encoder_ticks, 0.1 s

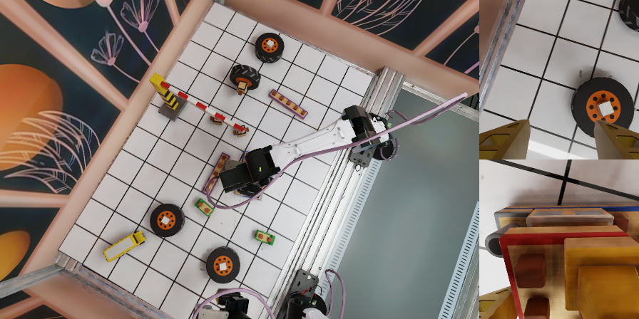R joints 46 129 115 -73 0 32, 306 20 80, 1 2 -100, 25 -97 -2, 63. L joints 17 55 51 -52 0 0, 238 378 183, 54 17 -83, 29 -96 -1, 43. Camera 302 123 924, 8 -16 -98, -89 -46 0
2570,3519,3351,1212,2044,2413,63,2241,2669,2626,1456,2052,2052,43

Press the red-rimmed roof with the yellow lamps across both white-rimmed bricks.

2570,3512,3342,1217,2056,2418,50,2241,2669,2626,1456,2052,2052,44
